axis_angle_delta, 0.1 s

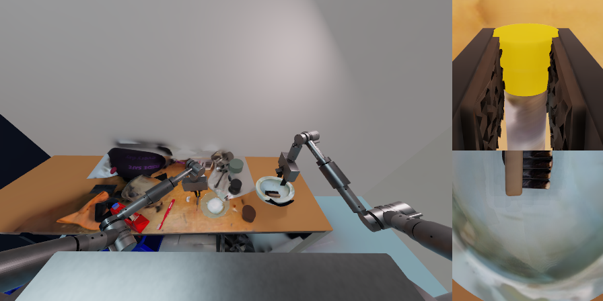R 562 -340 211, 0 0 -100, 100 -3 0, 53. L 558 183 50, 0 -1 -100, 9 -100 1, 13. Base. Camera 83 -1 832, 77 0 -64, 0 -100 1

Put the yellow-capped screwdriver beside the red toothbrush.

right position: 0.0 0.0 0.0; gripper: 5.3
left position: -0.7 1.7 2.1; rotation: -0.03 -0.03 -1.00 3.4; gripper: 0.0
base: 0.0 0.0 -0.1
